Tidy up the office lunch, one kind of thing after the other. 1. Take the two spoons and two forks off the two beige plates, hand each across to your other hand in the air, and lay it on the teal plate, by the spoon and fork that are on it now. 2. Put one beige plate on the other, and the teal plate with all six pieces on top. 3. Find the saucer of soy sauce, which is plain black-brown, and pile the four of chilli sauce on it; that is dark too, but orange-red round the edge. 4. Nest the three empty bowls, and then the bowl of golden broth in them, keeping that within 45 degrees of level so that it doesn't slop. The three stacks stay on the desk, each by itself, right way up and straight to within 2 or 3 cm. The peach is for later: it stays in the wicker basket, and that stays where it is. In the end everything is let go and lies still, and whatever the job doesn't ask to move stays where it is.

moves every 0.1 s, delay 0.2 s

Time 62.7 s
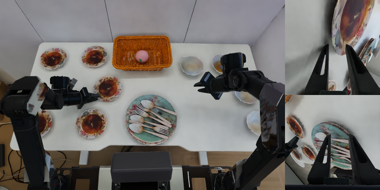C565 R557679343453583532569556454027 L447711345571562535556421527026

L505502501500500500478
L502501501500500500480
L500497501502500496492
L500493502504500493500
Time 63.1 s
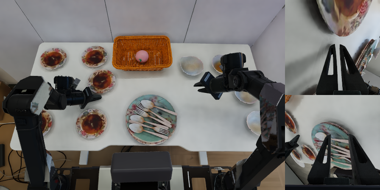C565 R557679343453583532569556454027 L450712345571562534556421527008

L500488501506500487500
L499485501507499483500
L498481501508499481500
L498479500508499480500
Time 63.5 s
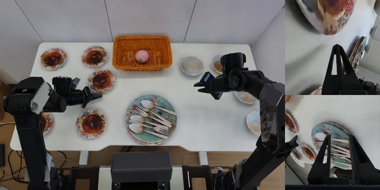C565 R557679343453583532569556454027 L452709346577553536548415522000

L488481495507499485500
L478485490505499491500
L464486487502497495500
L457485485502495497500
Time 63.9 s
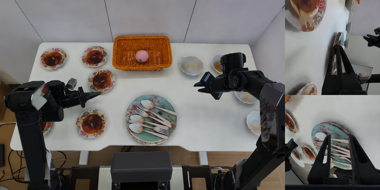C565 R557679343453583532569556454027 L450701345587526541523403511000

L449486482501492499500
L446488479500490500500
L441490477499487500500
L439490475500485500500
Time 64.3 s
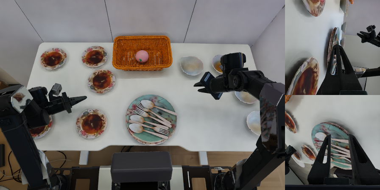C565 R557679343453583532569556454027 L437697339586522545520403510000

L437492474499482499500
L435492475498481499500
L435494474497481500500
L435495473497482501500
